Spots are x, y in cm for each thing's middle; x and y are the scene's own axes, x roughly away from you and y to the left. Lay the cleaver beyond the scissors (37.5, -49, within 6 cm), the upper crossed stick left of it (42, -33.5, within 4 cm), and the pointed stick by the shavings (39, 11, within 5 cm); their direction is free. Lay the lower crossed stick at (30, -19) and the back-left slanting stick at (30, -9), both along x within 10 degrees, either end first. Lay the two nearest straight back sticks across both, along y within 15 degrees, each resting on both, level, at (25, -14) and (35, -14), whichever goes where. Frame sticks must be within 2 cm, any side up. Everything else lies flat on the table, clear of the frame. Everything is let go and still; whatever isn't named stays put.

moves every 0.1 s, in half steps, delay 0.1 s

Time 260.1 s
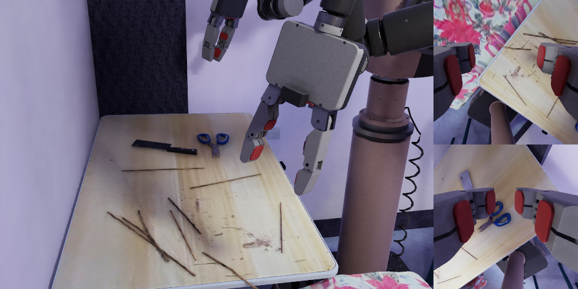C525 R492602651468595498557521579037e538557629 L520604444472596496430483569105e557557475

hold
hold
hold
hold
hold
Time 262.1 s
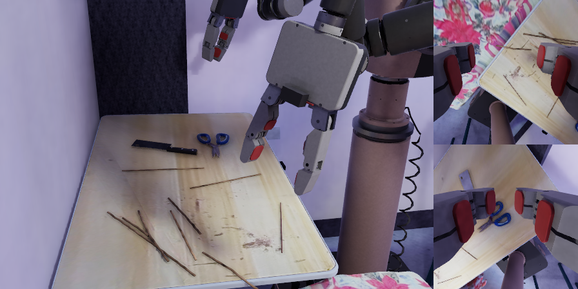C525 R492602651468595498557521579037e538557629 L520604444472596496430483569105e557557475

hold
hold
hold
hold
hold
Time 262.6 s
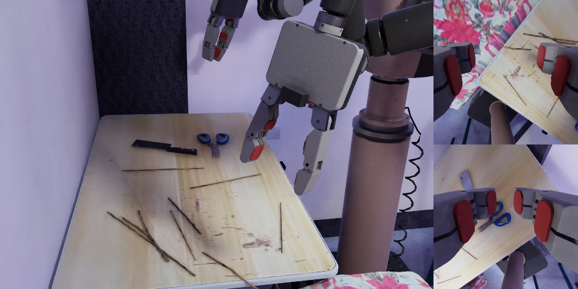C525 R492602651468595498557521579034e538557629 L520604444472596496430483569105e557557475

hold
hold
hold
hold
hold
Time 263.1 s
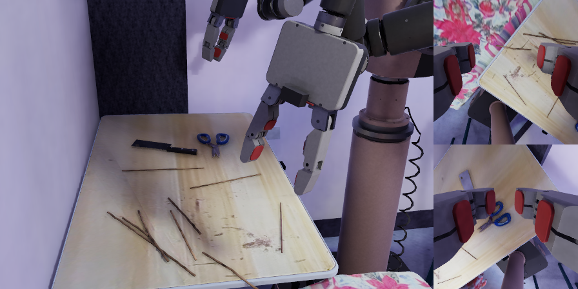C525 R492602651468595498557521579037e538557629 L520604444472596496430483569105e557557475

hold
hold
hold
hold
L490512501e502510498
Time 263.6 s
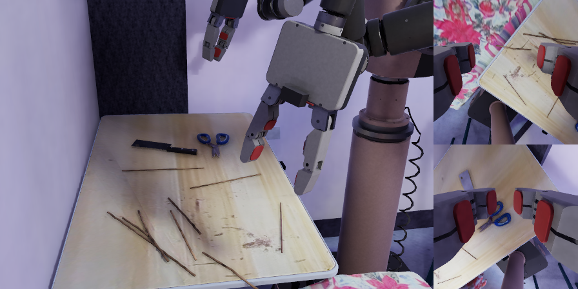C525 R492602651468595498557521579034e538557629 L520604444472596496430483569105e557558475

L466544502505500505500e507536495
L441584507513498510500e515566492
L427616519521494511500e528590489
L425632533529490514500e540604487
L434634544534486514500e554608487
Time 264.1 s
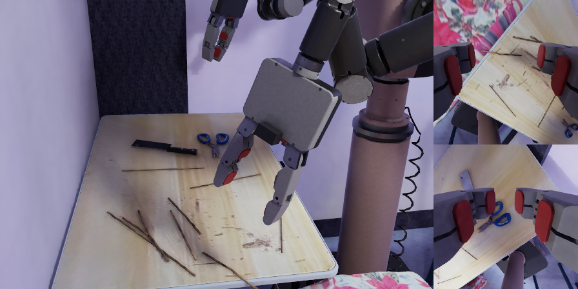C525 R492602651468595498557521579037e538557629 L505622447464593506430469564106e562572474

L450624546537482513500e564600488
L467602542533480512500e565586492
L482574532527482509500e557566497
L496544520518490504500e537536496
L501516506506496501500e514514498
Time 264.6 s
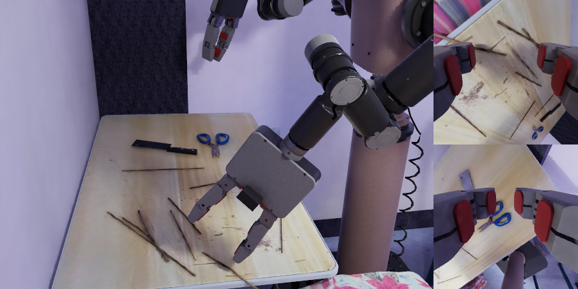C525 R492602651468595498557521579034e538557629 L494648458451584525427445541106e576594471

hold
hold
hold
hold
hold
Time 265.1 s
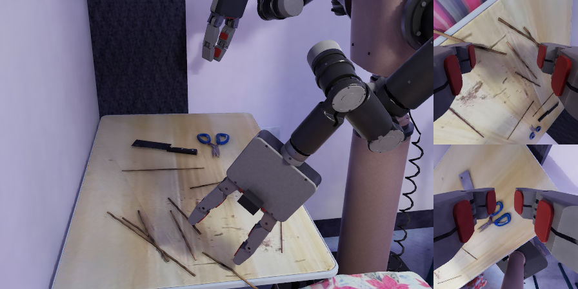C525 R492602651468595498557521579036e538557629 L494649458451583526426445539106e577595471

hold
hold
hold
hold
hold
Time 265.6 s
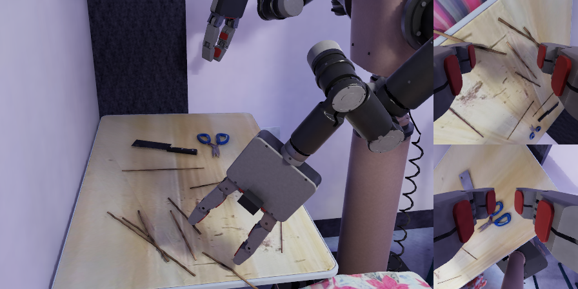C525 R492602651468595498557521579035e538557629 L494649458451583526426445539106e577595471

hold
hold
hold
hold
hold
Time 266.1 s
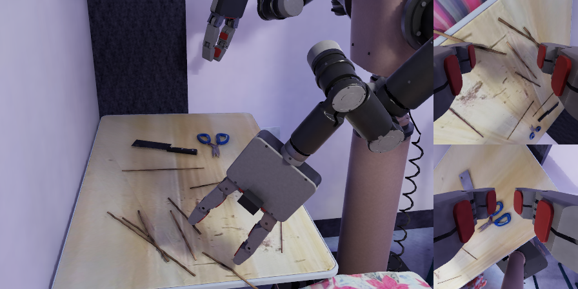C525 R492602651468595498557521579036e538557629 L494649458451583526426445539106e577595471

hold
hold
hold
hold
hold
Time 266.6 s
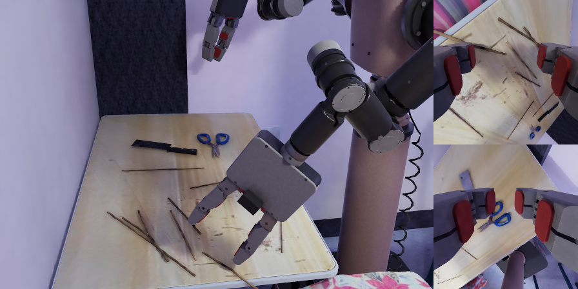C525 R492602651468595498557521579035e538557629 L494649458451583526426445539106e577595471

hold
hold
hold
hold
hold
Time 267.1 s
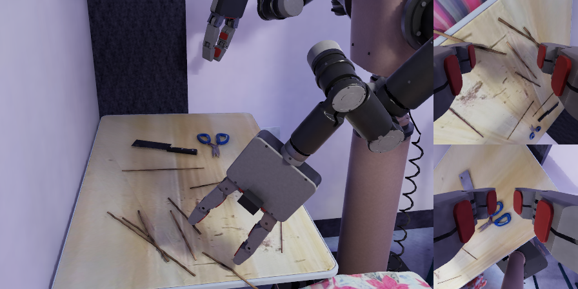C525 R492602651468595498557521579035e538557629 L494649458451583526426445539106e577595471

hold
hold
hold
hold
hold
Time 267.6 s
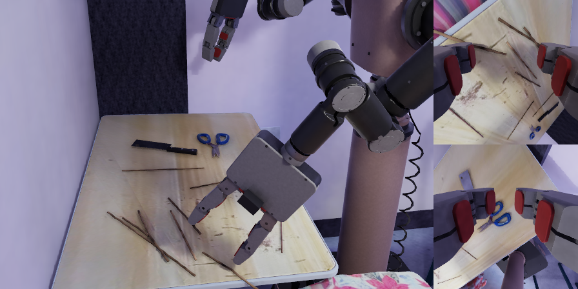C525 R492602651468595498557521579036e538557629 L494649458451583526426445539106e577595471

hold
hold
hold
hold
hold
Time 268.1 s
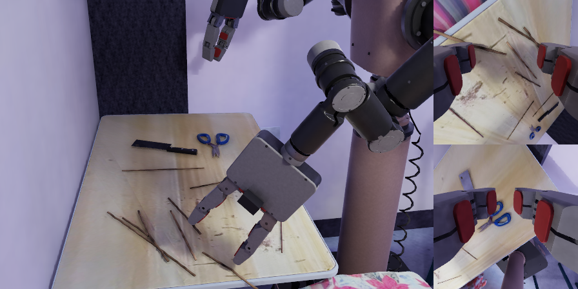C525 R492602651468595498557521579035e538557629 L494649458451583526426445539106e577595471

hold
hold
hold
hold
hold
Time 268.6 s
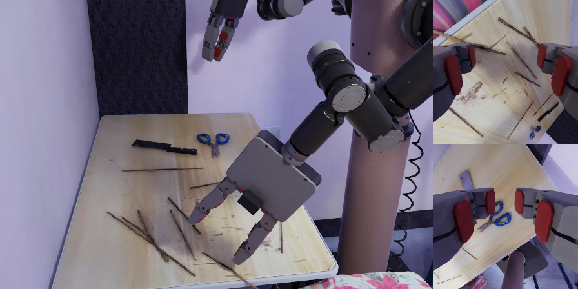C525 R492602651468595498557521579037e538557629 L494649458451583526426445539106e577595471

hold
hold
hold
hold
hold
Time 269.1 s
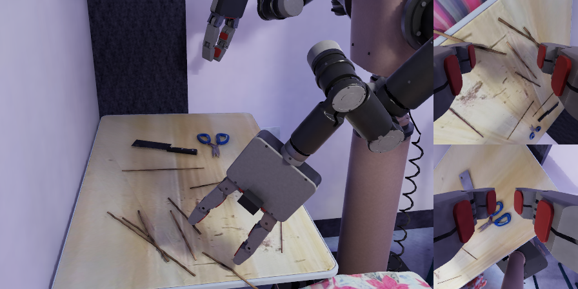C525 R492602651468595498557521579034e538557629 L494649458451583526426445539106e577595471

hold
hold
hold
hold
hold
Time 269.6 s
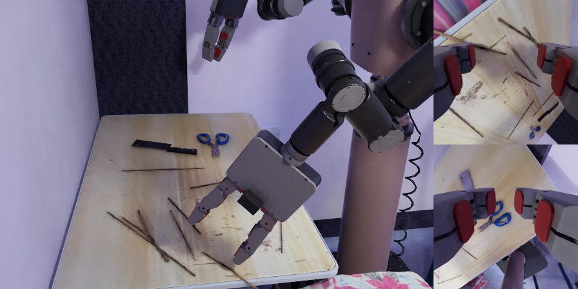C525 R492602651468595498557521579036e538557629 L494649458451583526426445539106e577595471

hold
hold
hold
hold
hold
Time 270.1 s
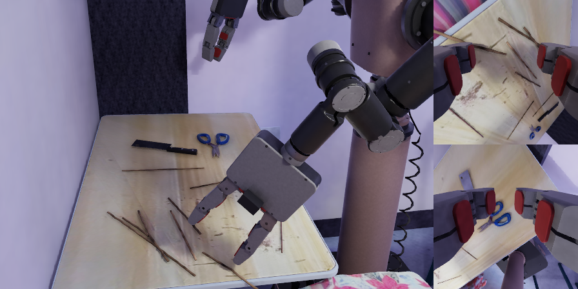C525 R492602651468595498557521579035e538557629 L494649458451583526426445539106e577595471

hold
L500502500500500500460
L500504500500500500460
L500506500500500500472
L500506500500500500477e510512487
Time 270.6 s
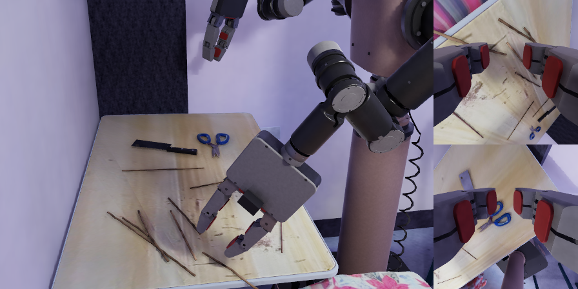C525 R492602651468595498557521579035e538557629 L494649458451583525426444539043e578596471

L500506500500500500507e510514483
L500506498
L500504500
L500504500500500500505
L500506500
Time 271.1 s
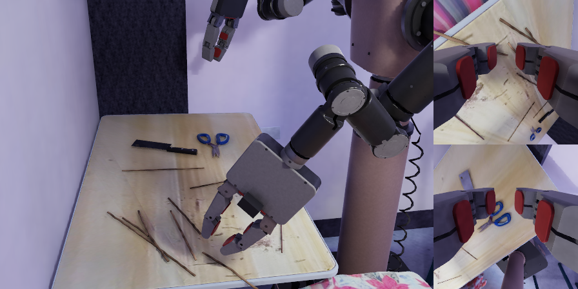C525 R492602651468595498557521579035e538557629 L494651458451583525426444539036e579598469

L500506500e510510487
L500506498500500500505e510512483
L500506498
L500504500
L500504500
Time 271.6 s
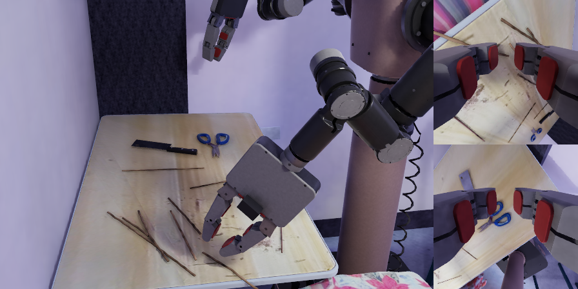C525 R492602651468595498557521579035e538557629 L494652458451583525426445539034e581599467

L500506500
L500506500
L500506500e509508489
L500504500500500500505e510508487
L502506498
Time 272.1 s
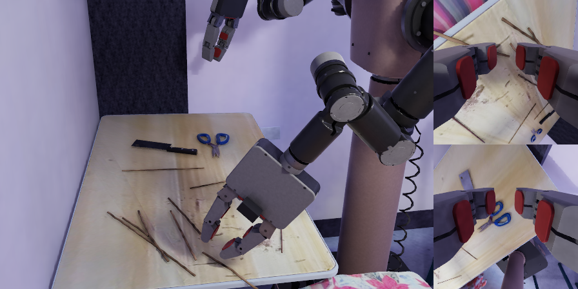C525 R492602651468595498557521579036e538557629 L494653458451583526426444538037e582600466

L500506498
L500506500
L500504500
L500504500
L500504500
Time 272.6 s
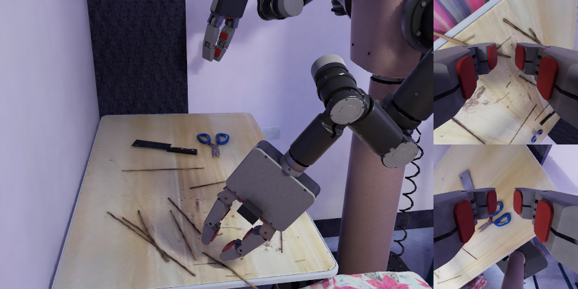C525 R492602651468595498557521579035e538557629 L494654458450583525426444538033e583601465

L500506500500500500505
L500506500
L500506500e507506489
L500506500e509508489
L502506498
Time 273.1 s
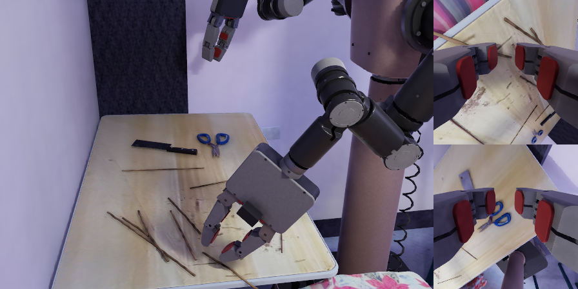C525 R492602651468595498557521579036e538557629 L494656458450583525426444538036e584602465

L500504500
L500504500
L500504500500500500506
L500506500
L500506500
